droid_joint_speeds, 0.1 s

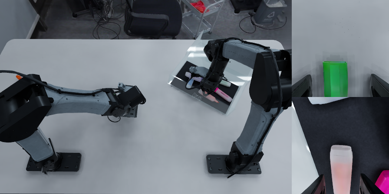R joints 9 116 81 -67 -2 -44, 319 -291 40, -19 1 -98, 78 -60 -16, 40. L joints -57 104 55 -25 -20 -49, 237 83 14, 42 -4 -91, -10 -100 0, 65. Camera -91 -9 733, 47 0 -88, 1 -100 0

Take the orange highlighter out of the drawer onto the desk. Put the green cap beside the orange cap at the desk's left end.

[0.02, 0.01, 0.01, -0.01, 0.03, 0.07, 0.61, -0.01, 0.01, 0.01, -0.01, 0.00, -0.01, 0.34]
